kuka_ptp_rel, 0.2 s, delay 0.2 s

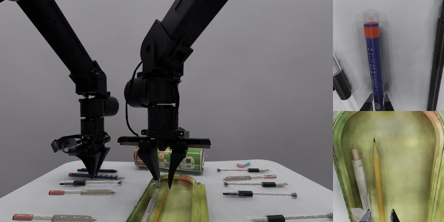R joints 47 130 95 -52 3 56, 301 5 48, 1 0 -100, -17 -99 0, 19. L joints -14 135 98 -50 0 -96, 427 191 17, -2 -1 -100, 99 -14 -1, 9. Camera -28 -8 190, 100 2 -3, 2 -100 -1

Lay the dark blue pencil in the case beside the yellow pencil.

R: PTP_REL {A1 -3.24, A2 -8.29, A3 -12.94, A4 4.76, A5 -0.29, A6 11.03}
R: GRIP(23.2)
L: PTP_REL {A1 -3.24, A2 -3.96, A3 -4.99, A4 1.05, A5 -0.51, A6 10.24}
L: GRIP(0.0)
